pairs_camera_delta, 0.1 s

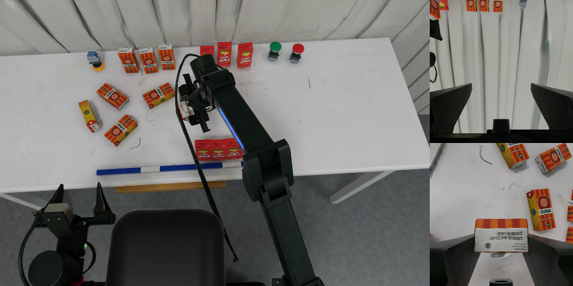R -92 -98 913, -50 19 84, -33 -95 2, 42. L -307 104 690, -4 -91 41, -100 6 2, 84. Camera 927, 0 -39 -92

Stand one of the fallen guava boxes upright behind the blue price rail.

R: position x=-25 y=+20 z=-7 rotation rx=-9.1 ry=-0.6 rz=+6.4 grip=-16 | L: position x=+0 y=+0 z=+0
